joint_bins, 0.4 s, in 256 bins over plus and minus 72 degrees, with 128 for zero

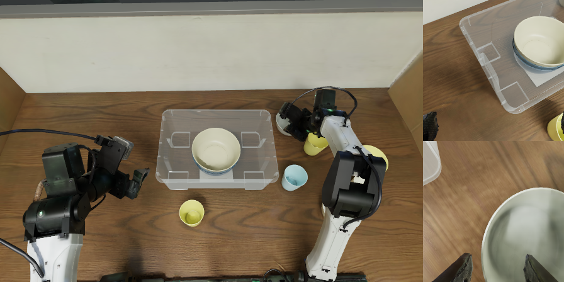R joints -11 127 100 -37 -22 -65, 528 -291 77, 46 29 -84, 79 -57 24, 36. L joints 7 60 67 -53 28 26, 289 213 287, 67 -38 -64, -48 -87 1, 92. Camera 21 20 883, 49 -2 -87, -3 -100 1

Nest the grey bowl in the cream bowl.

129 130 128 131 129 128 98 128 128 128 128 128 128 255
